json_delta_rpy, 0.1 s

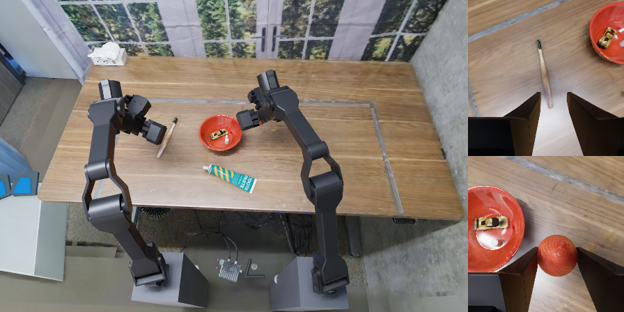R 511 -56 127, 42 22 -88, 41 -91 -3, 36. L 433 309 167, 45 -21 -87, -43 -90 0, 28. Camera -96 2 934, 49 3 -87, 3 -100 -1

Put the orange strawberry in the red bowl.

{"right": {"position": {"x": -7.2, "y": 26.6, "z": -0.3}, "rotation": {"roll": 0.4, "pitch": 0.0, "yaw": 2.0}, "grip": 0.00}, "left": {"grip": 0.34}}
